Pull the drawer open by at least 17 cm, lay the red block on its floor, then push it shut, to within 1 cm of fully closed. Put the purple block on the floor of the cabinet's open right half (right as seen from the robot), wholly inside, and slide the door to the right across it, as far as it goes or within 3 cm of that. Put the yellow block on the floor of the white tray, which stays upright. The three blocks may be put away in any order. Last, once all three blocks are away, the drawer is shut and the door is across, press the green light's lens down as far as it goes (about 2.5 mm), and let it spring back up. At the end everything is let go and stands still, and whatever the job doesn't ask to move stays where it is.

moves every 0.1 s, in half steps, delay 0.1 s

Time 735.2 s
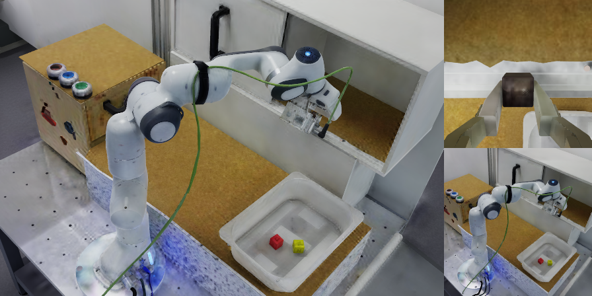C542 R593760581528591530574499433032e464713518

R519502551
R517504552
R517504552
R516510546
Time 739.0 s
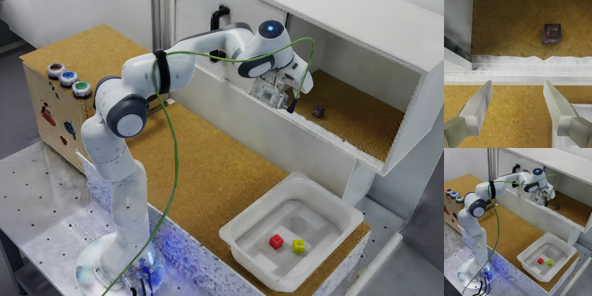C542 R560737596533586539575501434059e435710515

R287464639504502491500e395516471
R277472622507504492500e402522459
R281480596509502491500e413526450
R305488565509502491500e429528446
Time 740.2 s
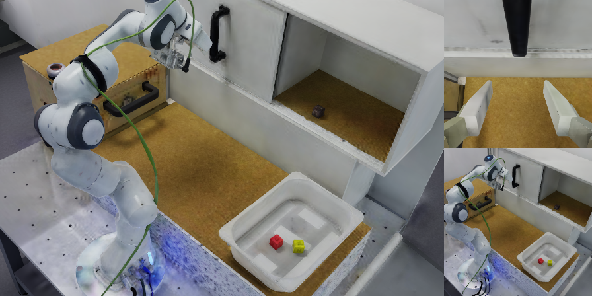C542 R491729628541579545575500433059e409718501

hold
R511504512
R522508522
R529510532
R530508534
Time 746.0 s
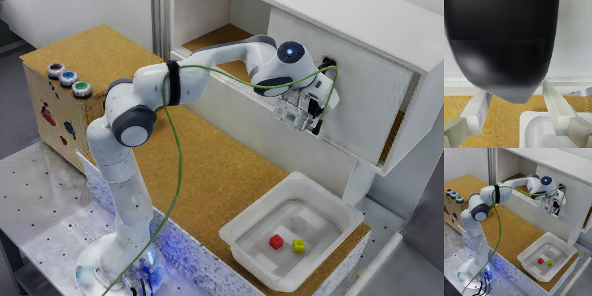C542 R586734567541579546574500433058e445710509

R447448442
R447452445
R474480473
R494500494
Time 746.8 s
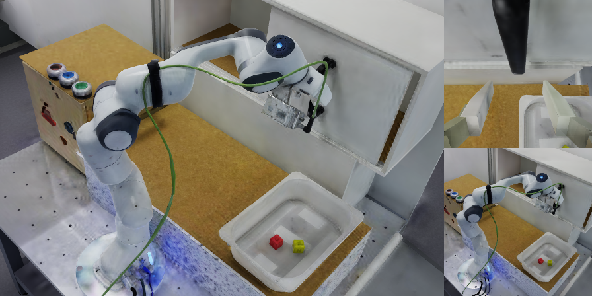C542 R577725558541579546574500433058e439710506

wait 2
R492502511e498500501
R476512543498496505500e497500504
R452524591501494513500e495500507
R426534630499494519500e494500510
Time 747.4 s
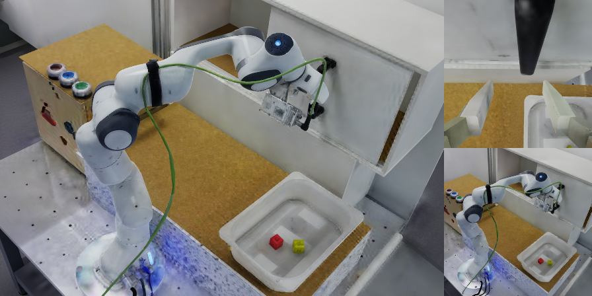C542 R572728567536581547576504435058e438710507

R398544655498494522500e488500511
R366554666494494526500e482500512
R336564667490494526500e476502511
R312572660485494527500e475502509
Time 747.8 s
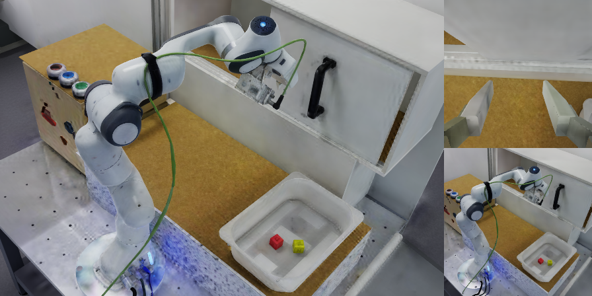C542 R544739602517588544578516439058e435710509

R291580643481496524500e472504507
R276586620478498522500e469504506
R271586591476500518500e467506502
R274588562473502513500e466506501
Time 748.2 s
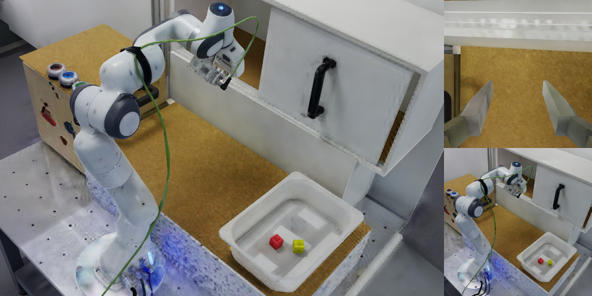C542 R495757628500596529577519439058e429711510

R287588533472502507500e469506497
R304584510472502504500e470506496
R329576492475504500500e473506492
R357564481479504496500e476506490
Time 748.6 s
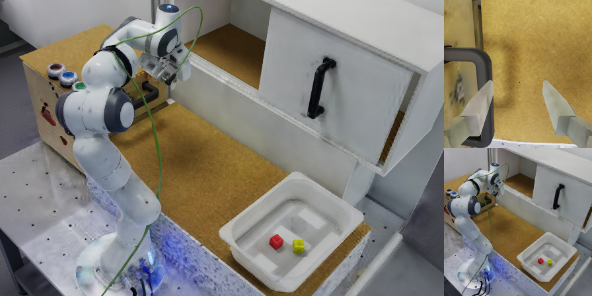C542 R452775631497600509575508435058e423712509

R386554476484504495500e481506490
R421540477489502497500e486504492
R461522487495502498500e494502497
R487506498e498500501
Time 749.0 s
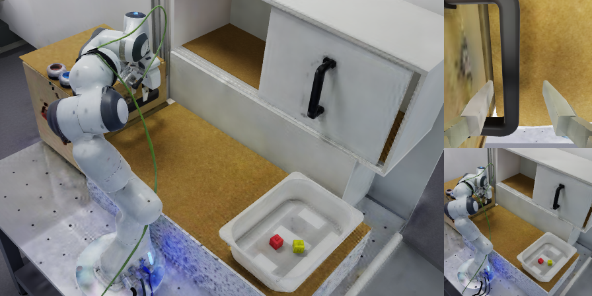C542 R434784627500600500575500433058e420713508

hold
hold
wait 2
R499514503
R497530504
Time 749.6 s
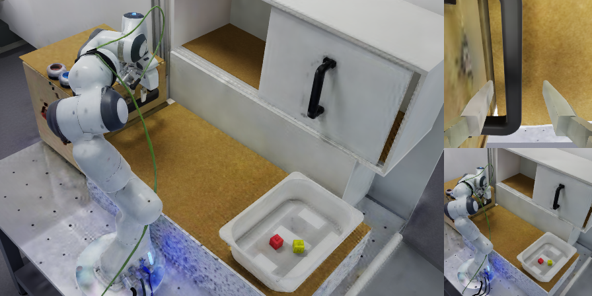C542 R434784627500600500574500433058e420713508

R496542505
R494542506
R496536505
R496538505
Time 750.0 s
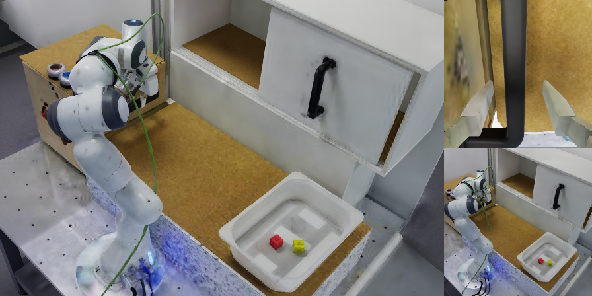C542 R433793628500600500574500433058e420713509

R498522505500500500460
R499508503500500500460
R501496502500500500460
R500500500500500500476
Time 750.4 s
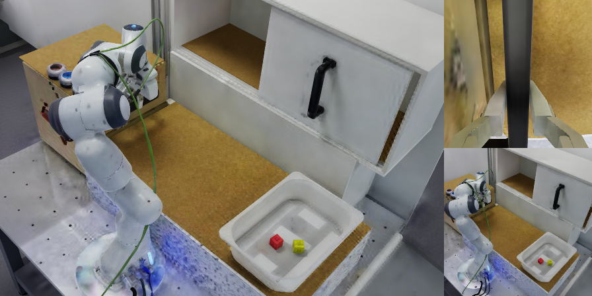C542 R433796628500600500574500433024e421712510

R500500500500500500477
R500500500500500500477
hold
R516500484
R535498469
R548498455
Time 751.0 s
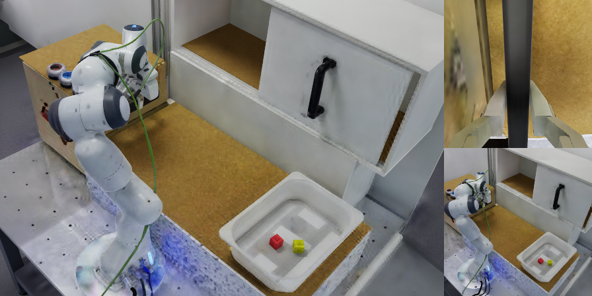C542 R436796626500600500575500433024e420713508

R548498455
R542498461
R541498463
R542498461
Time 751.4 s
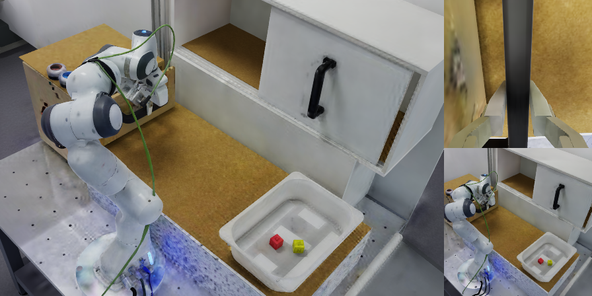C542 R445795617500600500575500433024e416714502

R542498461
R542498461
R543498462
R543498462
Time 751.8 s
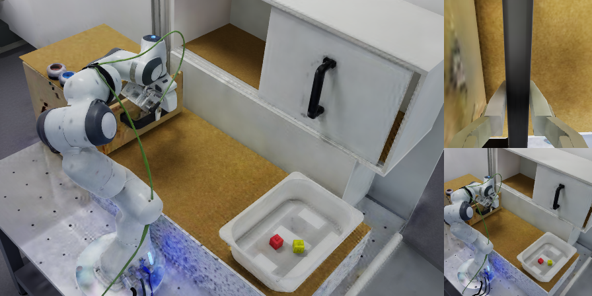C542 R454795610500600500575500433024e414716497

R542498461
R542498461
R544498460
R542498461
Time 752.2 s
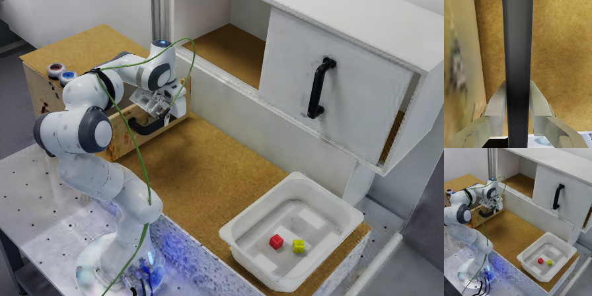C542 R462795602500600500575500433024e412717494

R543498462
R524498477500500500529
R510498492500500500529
R497498502500500500523
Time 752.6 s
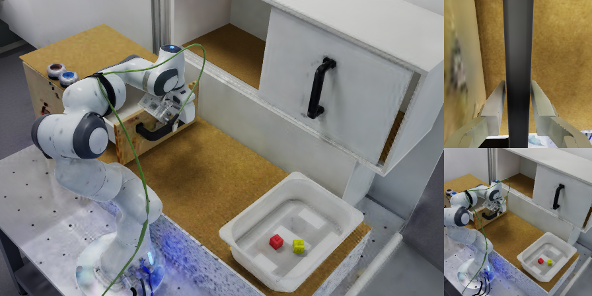C542 R468795597500600500575500433047e411718492

hold
hold
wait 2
R503468498
R508434493
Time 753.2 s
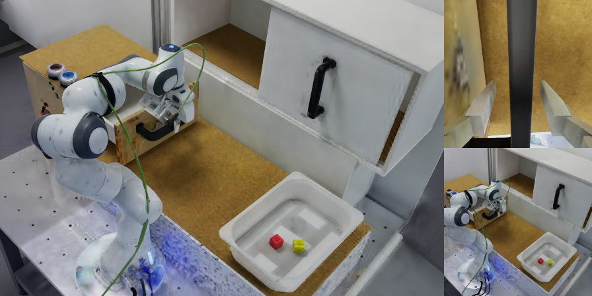C542 R468794597500600500574500433051e411719491

R519414480
R527424471
R522466481
R509492495
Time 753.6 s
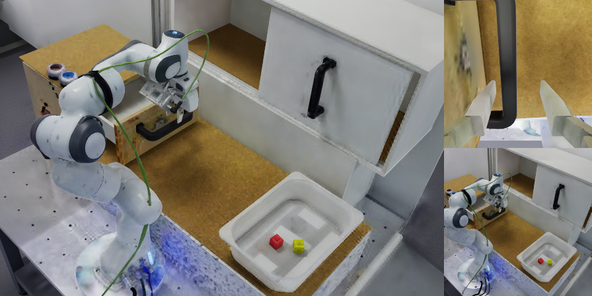C542 R472779593499600500574501433051e410719490

R499506503
R501504502
hold
hold
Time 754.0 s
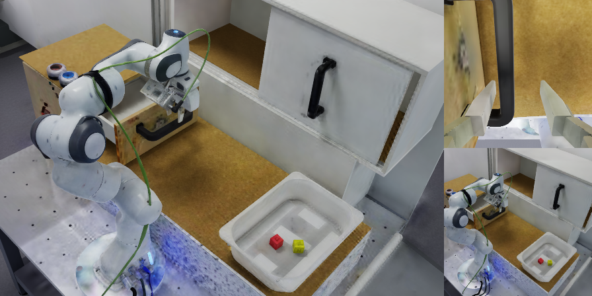C542 R472779593500600500574500433051e410719491

R516500500e503496505
R552502494e511490517
R602504482504502503500e521482534
R648508466505504504500e533476548
R682514440505504502500e545474553
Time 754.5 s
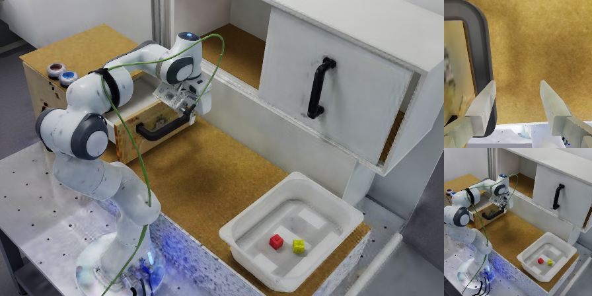C542 R491781589499600502573503432051e415716496

R699522410504504500500e557474553
R706530372504504500500e567476547
R700540334502506499500e575480541
R681548303499506498500e579484531
